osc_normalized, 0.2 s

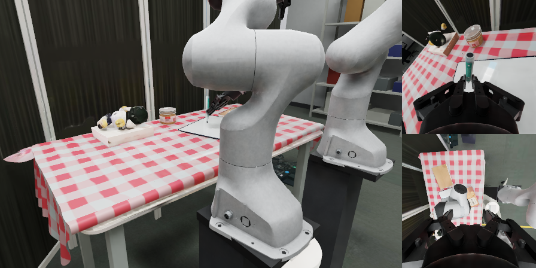R 340 -260 469, 4 -1 -100, -100 2 -4, 85. L 533 -128 84, 44 58 -69, 43 -81 -40, 14. Camera -323 641 378, 72 -60 -33, -64 -77 0

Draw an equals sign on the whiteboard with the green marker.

[0.000, 0.000, 0.000, 0.000, 0.000, 0.000, -1.00, -0.099, 0.115, 0.006, 0.000, 0.000, 0.000, 0.98]
